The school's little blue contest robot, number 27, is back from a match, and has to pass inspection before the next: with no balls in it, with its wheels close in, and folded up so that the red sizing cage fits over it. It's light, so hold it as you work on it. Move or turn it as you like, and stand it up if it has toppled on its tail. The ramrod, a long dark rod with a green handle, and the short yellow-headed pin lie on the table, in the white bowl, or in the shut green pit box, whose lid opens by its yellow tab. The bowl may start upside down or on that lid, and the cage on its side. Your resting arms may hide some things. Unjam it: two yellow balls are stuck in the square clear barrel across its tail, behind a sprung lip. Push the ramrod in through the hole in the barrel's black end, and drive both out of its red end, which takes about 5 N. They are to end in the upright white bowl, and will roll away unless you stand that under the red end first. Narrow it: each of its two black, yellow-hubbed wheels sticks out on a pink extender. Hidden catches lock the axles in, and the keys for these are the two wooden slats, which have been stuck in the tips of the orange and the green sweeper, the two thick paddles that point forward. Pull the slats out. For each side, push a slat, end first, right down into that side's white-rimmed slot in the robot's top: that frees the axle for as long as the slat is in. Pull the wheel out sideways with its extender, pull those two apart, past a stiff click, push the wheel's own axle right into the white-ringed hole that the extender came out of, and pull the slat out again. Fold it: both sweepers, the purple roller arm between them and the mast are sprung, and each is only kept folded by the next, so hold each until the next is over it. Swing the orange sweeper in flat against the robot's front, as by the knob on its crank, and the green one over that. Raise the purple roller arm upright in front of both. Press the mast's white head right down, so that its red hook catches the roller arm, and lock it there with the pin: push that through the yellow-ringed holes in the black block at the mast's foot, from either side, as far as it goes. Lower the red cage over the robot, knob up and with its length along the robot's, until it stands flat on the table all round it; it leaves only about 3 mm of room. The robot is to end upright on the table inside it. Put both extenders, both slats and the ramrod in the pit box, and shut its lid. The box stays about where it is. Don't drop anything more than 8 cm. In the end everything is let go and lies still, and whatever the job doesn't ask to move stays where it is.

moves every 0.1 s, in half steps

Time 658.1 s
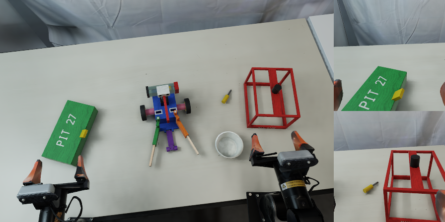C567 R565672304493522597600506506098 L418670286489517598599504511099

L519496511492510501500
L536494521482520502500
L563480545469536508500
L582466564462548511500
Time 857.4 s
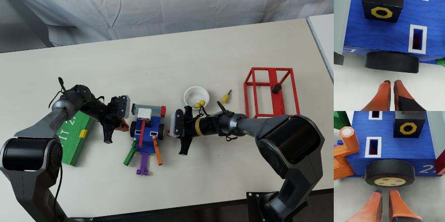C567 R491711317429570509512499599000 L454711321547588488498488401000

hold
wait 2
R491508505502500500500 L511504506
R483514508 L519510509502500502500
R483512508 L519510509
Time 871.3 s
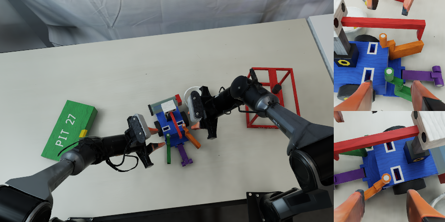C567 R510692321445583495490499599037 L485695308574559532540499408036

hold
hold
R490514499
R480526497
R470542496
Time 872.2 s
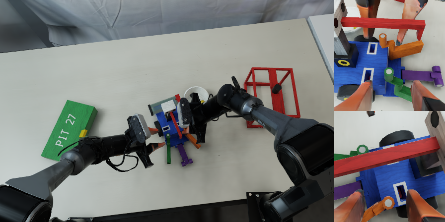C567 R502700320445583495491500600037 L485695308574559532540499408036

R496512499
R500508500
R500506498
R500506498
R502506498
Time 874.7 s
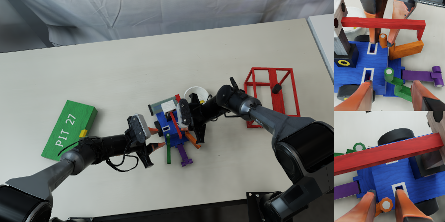C567 R502702320445584496491499600013 L485695308574559532540499408036

hold
R506500501500504500500
R511500506500508500500
R524500505500512500500
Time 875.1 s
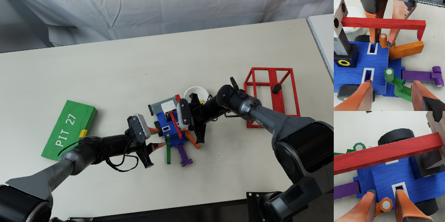C567 R503702320445583495491500600013 L485695308574559532540499408036

R534500503500516500500
R535502497500518498500
R532502490500518498500
R522502489500514498500
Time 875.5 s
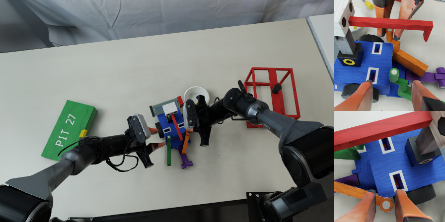C567 R507702319445583499498500600013 L485695308574559532540499408036

R517502490502512498500
R511500495502510500500
R508500499502508500500
R506500503502506498500
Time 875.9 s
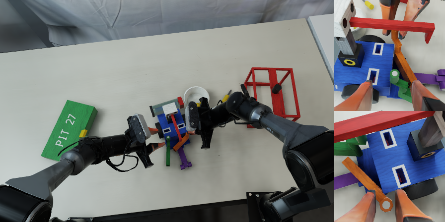C567 R508702317444583500501500600013 L485695308574559532540499408036

R506500503
R506500503
R506500503
R503500504
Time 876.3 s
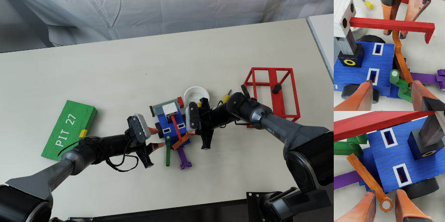C567 R508702317445583501502500600013 L485695308574559532540499408036

R503500504
R503500506
R501500504
R501500504
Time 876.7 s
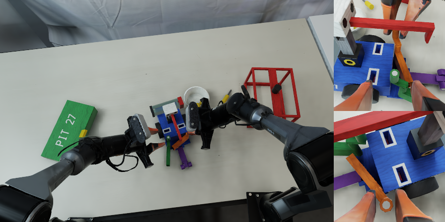C567 R508702317445583502503500600013 L485695308574559532540499408036

R501500504
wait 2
L510508503500502498500
L521516507500504498500
L535524513500506498500
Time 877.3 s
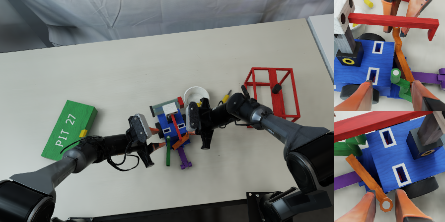C567 R508702317445583502503500600013 L486697309575559530539498408036

L545528514502506498500
L541522512
L533516509502504498500
L519508507
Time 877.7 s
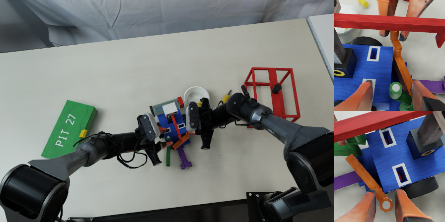C567 R508702317445583502503500600013 L491701311575559529537498407036

L512502504
L506500501
L506498499
L506498499
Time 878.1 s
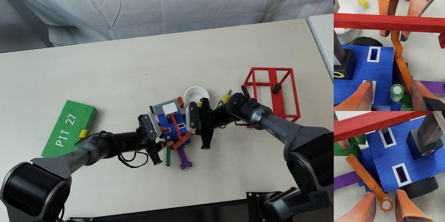C567 R508702317445583502503500600013 L491701311576559529536499407036

L506498499
L506498499
hold
hold
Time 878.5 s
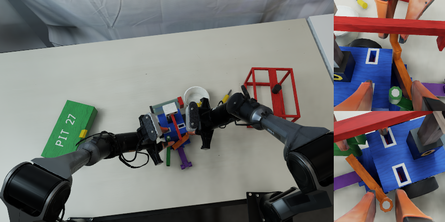C567 R508702317445583502503500600013 L492701311576559529536499407036

L500498500500500500495
L500500500500500500495
L500500500500500500492
L500500500500500500492
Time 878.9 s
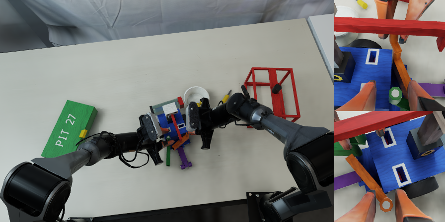C567 R508702317445583502503500600013 L492701311576558529536499407027

L500500500500500500492
L500500500500500500492
L500500500500500500492
L500500500500500500492
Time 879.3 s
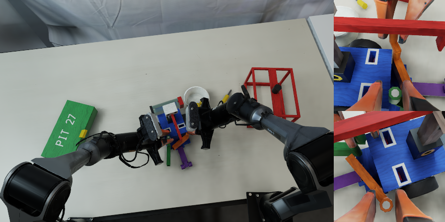C567 R509702317445583502503500600013 L492701311576558528536499407015

L500500500500500500493
L498500502500500500495
L498500502500500500495
L498500502500500500495
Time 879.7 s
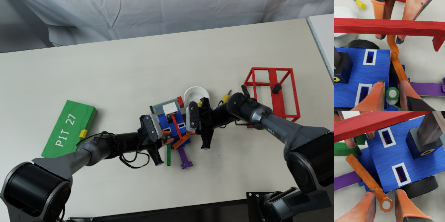C567 R509702318445584502503500600013 L493701310576558528536499407012

L498500502500500500495
L498500500500500500506
hold
hold
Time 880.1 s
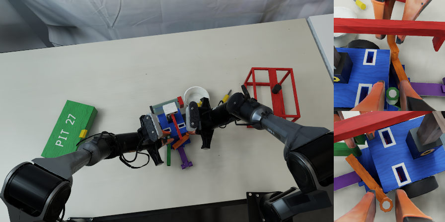C567 R509702318445584502503500600013 L493701310576558528536499407012

hold
L492500499
L486500498
L479502489500504500500
L474502482
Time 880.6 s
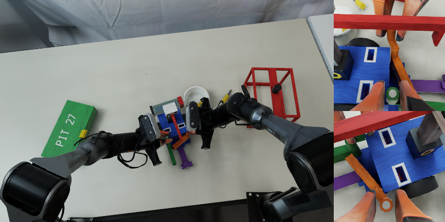C567 R509702318445584502503500600013 L491701310577558527534499406012

L477502473500504502500
L484502468500504502500
L492502471
R504500503 L496502471498504502500
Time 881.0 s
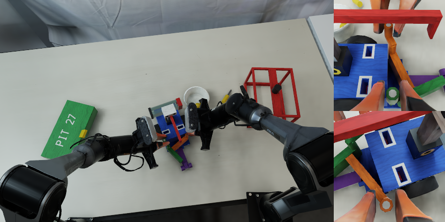C567 R508702316445583500501500600013 L489701308577558526533499406012

R505500505 L497502477
R505500507 L497502479
R505500507 L496502481
R505500507 L496502481
R505500507 L496502481
R505500507 L496502481
R505500507 L496502481
R505500507 L496502481
R505500507500504500517 L496502481
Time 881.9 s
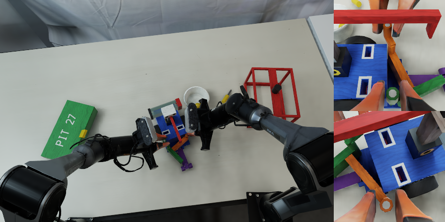C567 R508702316445583500501500600017 L489701307577558526533499406012

R505500507500504500517 L496502481
R503500504500502500510 L498502484
L499502490
L499502494
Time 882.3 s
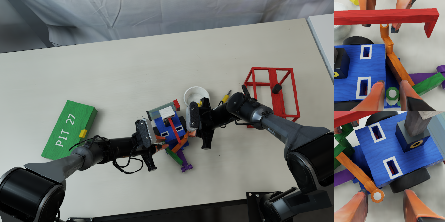C567 R509702317445583501503500600030 L489701306577558525532499405012

L499502496
hold
R510484497
R523466497
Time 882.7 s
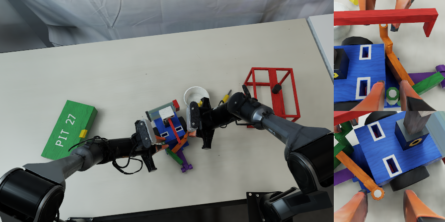C567 R510701317445584502503500600030 L489701305577558525532499405012

R531456498500504500534
R529454496498508498534
R525468481493520493519
R522480469489532488500
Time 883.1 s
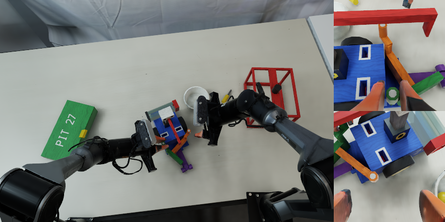C567 R515693319447585508511498599063 L489701305577559525532499405012

R521496448486546484500
R521508434483558479500
R516520425483566479500
R513526421482570481500
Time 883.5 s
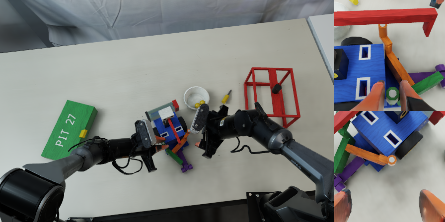C567 R518693308461591516542502591063 L489701305577559525532499405012

R501534421484570484500
R492538424485572488500
R479540433489570490500
R482528453493552493500
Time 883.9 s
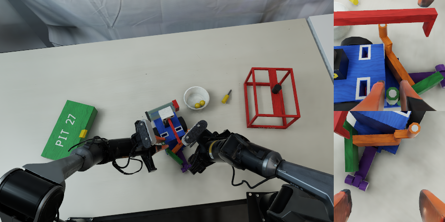C567 R515698296475594522573503568063 L489701305577559525532499405012

R476532456495554493500
R469538458497552492500
R461542456499556492500
R468534467501548492500
